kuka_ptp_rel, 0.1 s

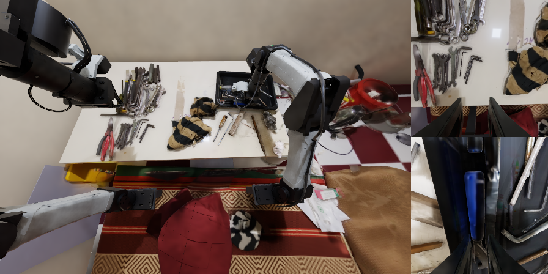R joints 9 138 125 -76 0 -73, 466 -243 55, 1 0 -100, 99 -12 1, 19. L joints -10 84 97 -83 -3 -9, 296 277 264, 33 0 -94, -1 -100 0, 30. Camera 55 4 562, 37 -3 -93, -3 -100 1

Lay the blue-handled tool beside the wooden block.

R: PTP_REL {A1 -0.02, A2 0.13, A3 -0.48, A4 0.40, A5 0.08, A6 -0.03}
R: GRIP(20.1)
L: GRIP(30.0)
